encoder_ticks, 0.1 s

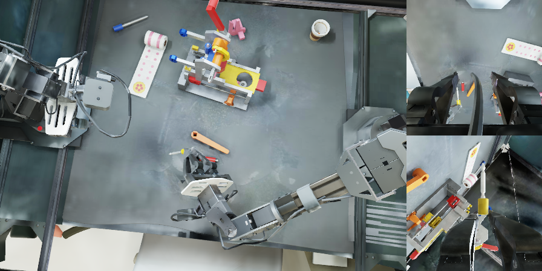R joints 32 34 -8 -71 78 -11, -93 59 148, 75 54 -38, -8 65 75, 12. L joints -16 -40 31 4 86 -18, -37 284 245, 1 -23 -97, 100 1 0, 48. Camera -196 22 919, 19 1 -98, 9 -100 1
2409,2437,1952,1241,2933,1921,12,1867,1596,2397,2096,3024,1848,48

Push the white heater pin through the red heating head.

2417,2437,1964,1225,2934,1900,0,1867,1596,2397,2096,3024,1848,48
